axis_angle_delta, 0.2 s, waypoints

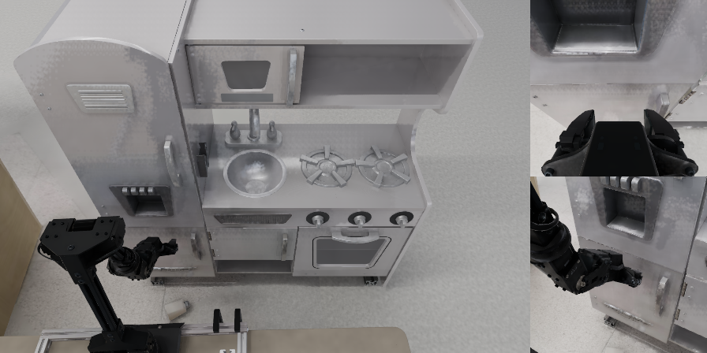R 274 1 -79, 77 -2 -63, -3 -100 0, 56. Camera -205 -245 728, 65 -2 -76, -2 -100 0

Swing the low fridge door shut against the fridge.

position: -0.3 0.0 0.0; rotation: -0.28 0.94 0.17 1.5
